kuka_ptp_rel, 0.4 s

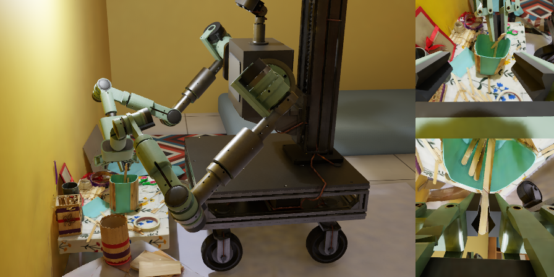R joints 144 -106 -66 -68 23 119 89, 529 -8 171, -21 58 -78, -92 -39 -4, 8. L joints 44 64 -50 -105 -72 62 17, 549 101 227, 9 -75 -65, -99 -12 -1, 68. Torso joints 46. Base. Head 0 58. Camera 438 1645 876, -12 -93 -34, -99 13 0

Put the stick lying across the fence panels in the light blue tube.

R: PTP_REL {A1 -4.22, A2 2.32, A3 0.94, A4 5.30, A5 3.38, A6 -6.08, A7 -1.11}
R: GRIP(18.2)
L: GRIP(70.0)
